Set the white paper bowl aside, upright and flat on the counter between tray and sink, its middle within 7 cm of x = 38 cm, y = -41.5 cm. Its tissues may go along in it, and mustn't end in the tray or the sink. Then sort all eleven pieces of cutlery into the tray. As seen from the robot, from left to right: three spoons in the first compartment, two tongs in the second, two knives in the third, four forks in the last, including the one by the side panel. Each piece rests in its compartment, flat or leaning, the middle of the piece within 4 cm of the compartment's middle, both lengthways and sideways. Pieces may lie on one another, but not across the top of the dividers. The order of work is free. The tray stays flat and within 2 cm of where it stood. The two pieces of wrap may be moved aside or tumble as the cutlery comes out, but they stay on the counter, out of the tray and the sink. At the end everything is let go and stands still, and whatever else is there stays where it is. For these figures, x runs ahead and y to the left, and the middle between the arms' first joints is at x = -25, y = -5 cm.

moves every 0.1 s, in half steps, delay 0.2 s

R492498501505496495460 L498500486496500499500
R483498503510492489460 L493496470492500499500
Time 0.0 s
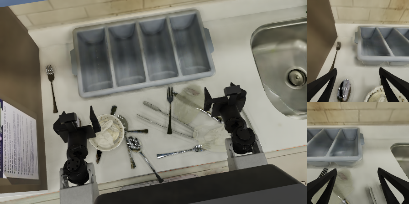C573 R558716332484536592599501517089e580704175 L439715312485536592598498517089e471703155

R467498505517482483460 L491494444486500498500
R461498506524476478481 L486494423482500499500
R452494508528470474500 L486494409480500499500e482458426
R448494510531468473500 L487496405478500496500e482452424
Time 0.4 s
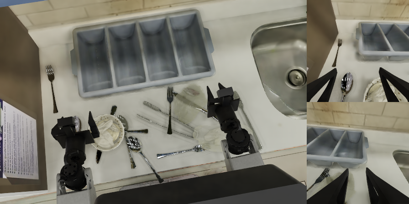C573 R551715333477527593596488527033e586704176 L438715303485544588599499517089e470699149

R442494509533464473500 L487498403476502498500
R442494507534460475500 L489500405478502498500
R439496504532456477500 L495504408478502496500
R435496502530454477500 L493508406476500496500
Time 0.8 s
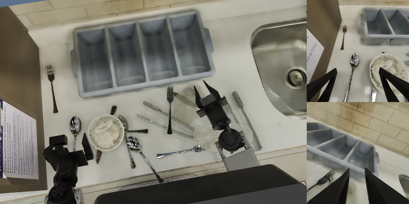C573 R539714334460513591584466542033e597703182 L436715287487557581599499517089e468692137

R428494494528450476500 L495510408476500498500
R423494489528446478500 L496512410478500498500
R422496483522446479500 L499514417480502497500
R424496480516450478500 L498514423480500497500
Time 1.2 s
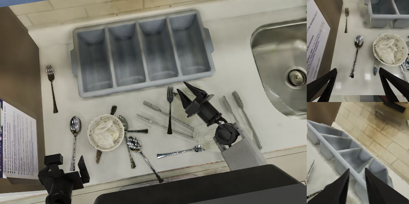C573 R523714332432505573559444558033e609703195 L434717268488569571599500517089e468681125

R421496465508452477500 L500510447486500500500e530468477
R417498452500452474500 L501504468492500499500e557488497
R421500440492458464500 L498502475494498499500
R423498435489464458500 L496502473494496499500
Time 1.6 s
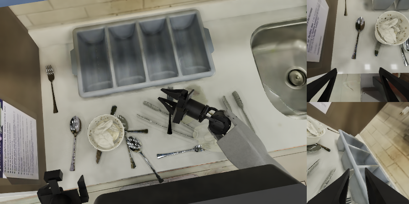C573 R503716321409516538518433572033e616703213 L435721255491578562599500515089e472672118

R436494435489472456500 L497502471494498499500
R447496439489478454500 L499502471494496499500
R460494449495484457500 L499500480
R464492458498486461500 L500498488498496500500
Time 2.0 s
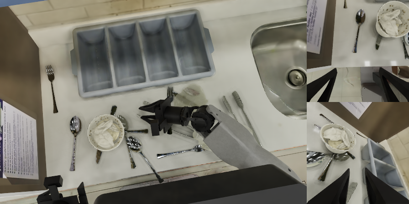C573 R489719306415550514479442579033e615703226 L435722249492581558599500514089e486672120

R469492465501486466500 L497498491e517500505
R467492466503484468500 L497496493498500500500
R471492469505486470500 L494494497e504500501
R470492473509486471500 L498494502
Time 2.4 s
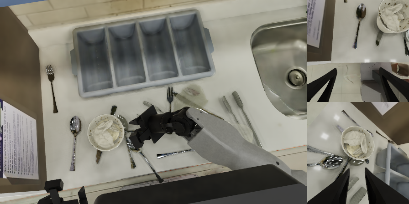C573 R483721296432573504454453575033e610704238 L435723247492582557599499516089e493671122

R470492473511484471500 L498494502
R470494471510484473500 L498494502
R475492480509488479500 L498494502
R478494484509490483500 L498496502
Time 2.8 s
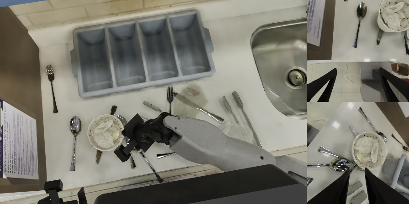C573 R479722289448585502438460568033e604704248 L435723246492582556599499516089e493671122

R485496492508494487500
R491496494505496493500
R496496499
Re502494512
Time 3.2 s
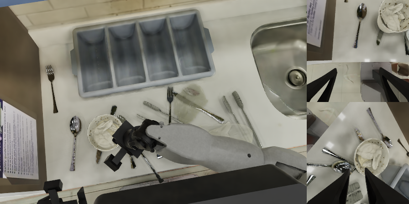C573 R475721285458591504429464561033e598703256 L435723247492582556599499516089e493671122

Re504494511
hold
hold
hold
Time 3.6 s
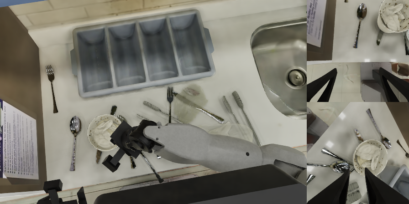C573 R474721285459591505428464560033e597703258 L435722247492582556599499516089e493671122

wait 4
R499514504505490495493
R500528510512482490493
R501544520521474485500
R502550527527470484500
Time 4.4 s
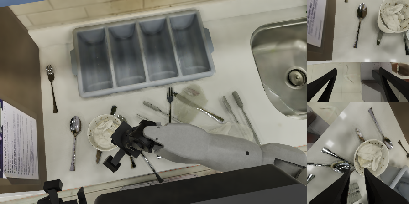C573 R474723285460592504425465557028e597702259 L435722247492582556599499516089e493672122

R498550522518480489500
R495548515509490495500
R492542511504496499500e497500504
R491542503e496502499
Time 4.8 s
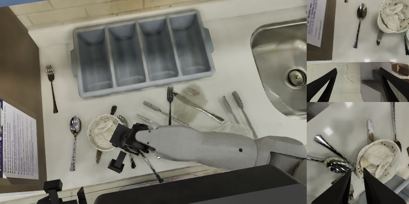C573 R474733289467594511415465539026e597700264 L435722247492582556599499516089e493672122

R496524499500498500474
R498506502500498500474
R498498500500498500489
R500502498500500498494
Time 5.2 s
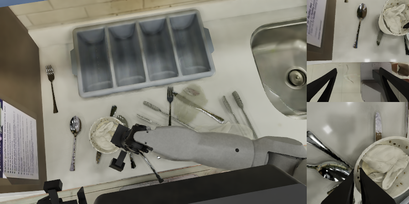C573 R473739290467593513414464538007e597700264 L435722247492582556599499516089e493672122

R498502498500500500494
R498502498500498500494
R501484494496498497494
R501464492494500497494
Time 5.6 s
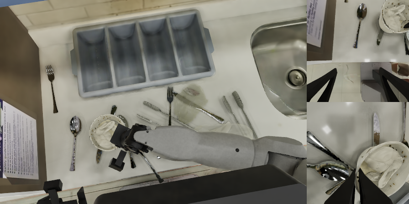C573 R474739290467594513414465538006e597700264 L435722247492582556599499516089e493672122

R498448488492500499494
R491438491494500501494
R493448491494500501494
R493458493496500501494
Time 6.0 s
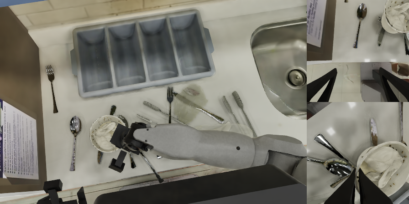C573 R475733288471595507413471539006e596699266 L435722247492582556599499516089e493672122

R496478497e499490520
R496488497e501492516
R495492503
R498496502
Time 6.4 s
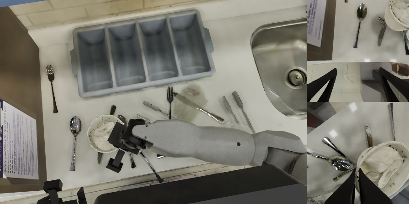C573 R474728287471596505412471539006e595698268 L435722247492582556599499516089e493672122

hold
hold
R512484514498504502494
R524470528498508502494
R547450558496514499494
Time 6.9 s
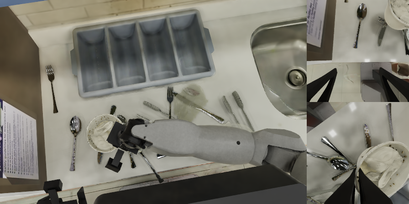C573 R474727287470595504413471540006e595697270 L435722247492582556599499516089e493672122

R563438575494518499494e549456546
R576428591496520499494e562442555
R587426601498522500494
R598442597498522498494
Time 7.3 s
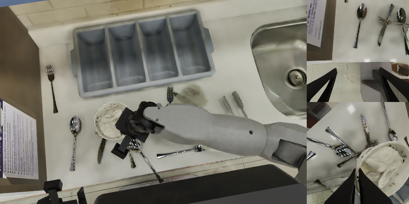C573 R483717297470595502418473550006e601693274 L435722247492582556599499516089e493672122

R602462583496518497494e586440518
R606488568496514497494e594438507
R612496573500514498494
R616502573503512496494
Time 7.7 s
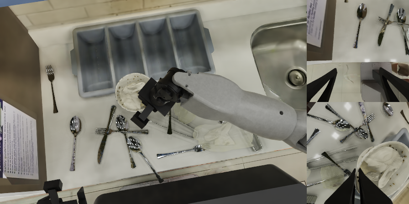C573 R501706314470595503425475561006e616683279 L435722247492582556599499516089e493672122

R614514561499510496494
R617524555499510496494
R622524560498512498494e578448468
R629520568498512498494e574446467
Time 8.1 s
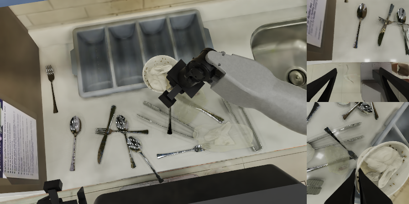C573 R524706329471595506431474567006e633672275 L435722247492582556599499516089e493672122

R636516573501512496494
R634514574501514496494
R631522564499512496494
R631522564498512498494
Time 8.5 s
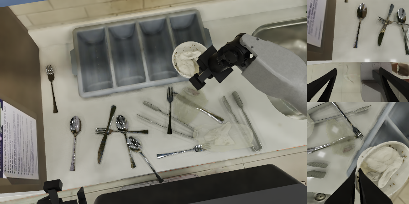C573 R546708342471595509436474572006e645664269 L435722247492582556599499516089e493672122

R631518566498512498494
R629524568499512496494
R621532566498512498494
R591548553500510500494
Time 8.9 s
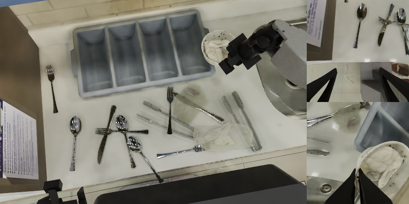C573 R571712355474596510441476577006e652657265 L435722247492582556599499516089e493672122

R566562543500506498494e486524498
R534580526e473542504
R508600515496500499494
R493588505
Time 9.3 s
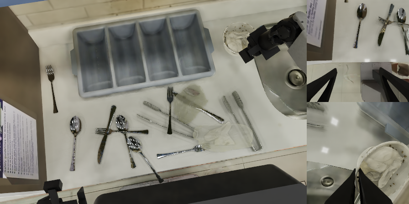C573 R590721367476596513446476581006e653657264 L435722247492582556599499516089e493672122

R491564503
R497540504
R503530507
R502518502
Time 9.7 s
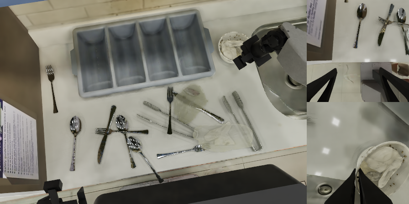C573 R589738367476597510446478581006e647664265 L435722247492582556599499516089e493672122

R498510500
R494504499500500500522
R496502499500500500522
R496502499500498500517
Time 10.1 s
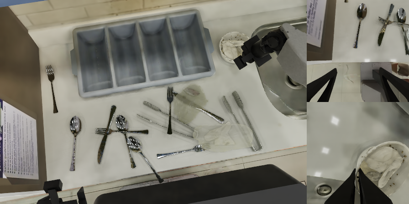C573 R590740368476597511446478581008e647665265 L435722247492582556599499516089e493672122

R496502499
hold
hold
hold
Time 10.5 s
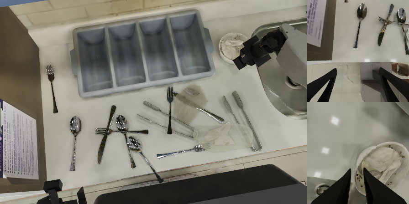C573 R590740368476597511446478581027e646665265 L435722247492582556599499516089e493672122

hold
R505476495
R508452491
R510436475499494496540
R520432465499488492540
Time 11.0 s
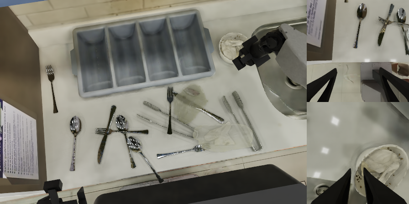C573 R589738367475596510445478580027e647665265 L435722247492582556599499516089e493672122

R511444431498466486533
R503458407499450480514
R498474386500440476505
R498484376500436476500
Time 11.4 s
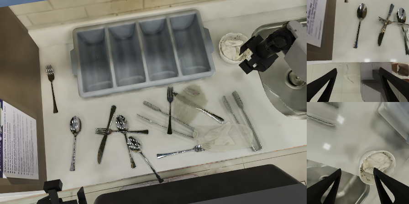C573 R589725355483598505427483566074e655655261 L435722247492582556599499516089e493672122

R500494374504434478500
R502500375507432479500
R500514372509432481500
R497520370511432484500
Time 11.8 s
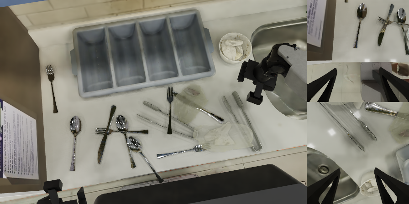C573 R588723331497600505403496523075e663645254 L435722247492582556599499516089e493672122

R499522382510440487500
R501522393508446489500
R506516428505464493500
R505510454503478496500
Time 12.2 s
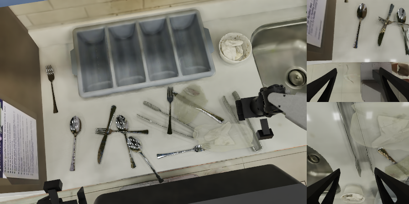C573 R586728308502599514403506478075e669636246 L435722247492582556599499516089e493672122

R503502480502490498500
R507498497
hold
hold
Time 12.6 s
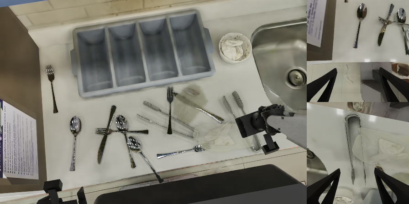C573 R586730302503599515405507468075e671633243 L435722247492582556599499516089e493672122

hold
R498504514500500502495
R493512529499498504495
R485522552501494506500
R475530567502492511500
R476534559502494511500
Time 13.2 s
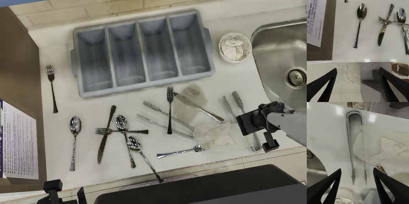C573 R586732307500599515406505466070e669636244 L435722247492582556599499516089e493672122

R482534546501498508500
R490542523
R494548509
R496546499
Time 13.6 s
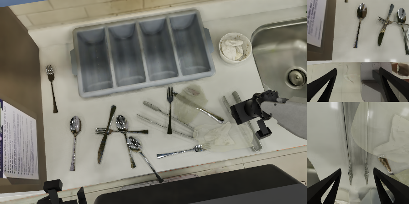C573 R583738316495599516407501464070e666643247 L435722247492582556599499516089e493672122

R497542495e491514509
R496524499500500500460e496502512
R496500510502500500460
R500494514502502500460
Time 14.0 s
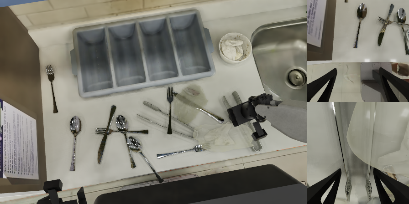C573 R583747315495599514407500463062e665648247 L435722247492582556599499516089e493672122

R499498506502500500466
R500500502500500500481
R500500502500500500482
R500498502500500500482
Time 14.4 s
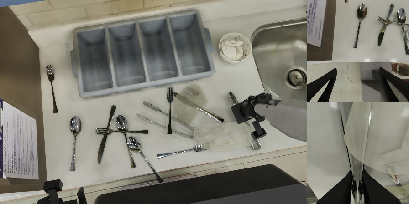C573 R582746316495599515407501463019e664647249 L435722247492582556599499516089e493672122

hold
Re503488509
Re502486511
R522496516
R549500524
R563488524501504496490
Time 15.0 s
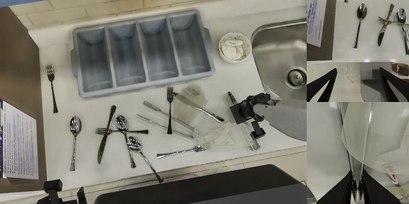C573 R581746316494599515407500462019e664646250 L435722247492582556599499516089e493672122

R561472526501504492490
R533442522501506492490
R511418518502510490490
R496422513501506494490
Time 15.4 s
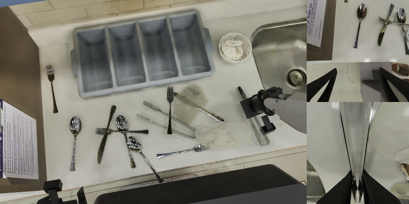C573 R592742321498599515406503466019e667640249 L435722247492582556599499516089e493672122

R494440509501504496490
R502472502
R502492498
R501500494
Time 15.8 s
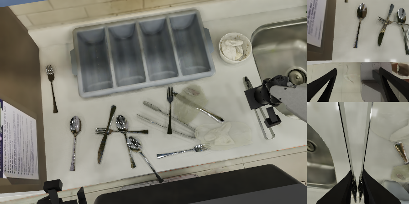C573 R592730324502599517405506471019e668636250 L435722247492582556599499516089e493672122

R501500494
R501500494
hold
hold
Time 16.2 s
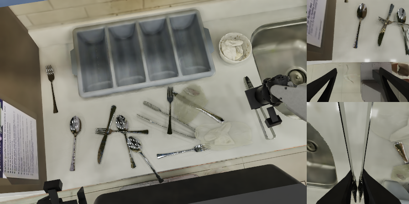C573 R592729324502599516405507471019e668636250 L435722247492582556599499516089e493672122

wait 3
R483496507500500502490
R465490515499502504490
R437480528498504510490
R412474540500506514490
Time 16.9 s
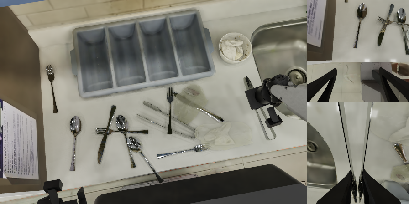C573 R590729324502599515404506471019e667638252 L435722247492582556599499516089e493672122

R401468547502506514490
R397468546500506514490
R399472546500506514490
R401472549502506514490e450540561
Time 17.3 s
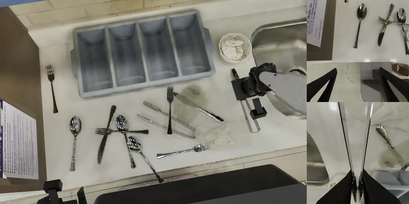C573 R576724330495599514403499474019e662645258 L435722247492582556599499516089e493672122

R405478545500506512490e450532561
R407476548500504510490
R408478552502504511490
R408486544500504510490
